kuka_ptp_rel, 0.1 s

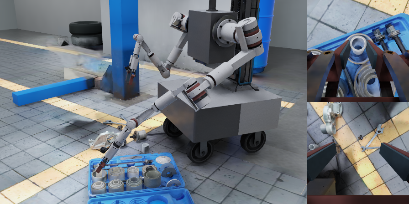R joints 113 -72 -80 -118 21 126 2, 396 -402 360, 28 1 -96, -1 -100 -1, 78. L joints 24 78 29 -45 -89 16 -11, 725 212 105, 47 -30 -83, -53 -85 0, 31. Camera 935 1620 980, -32 -88 -34, -94 34 0

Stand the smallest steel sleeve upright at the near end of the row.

L: PTP_REL {A1 -0.67, A2 -0.62, A3 0.01, A4 -1.43, A5 1.74, A6 0.34, A7 -1.94}
L: GRIP(21.4)
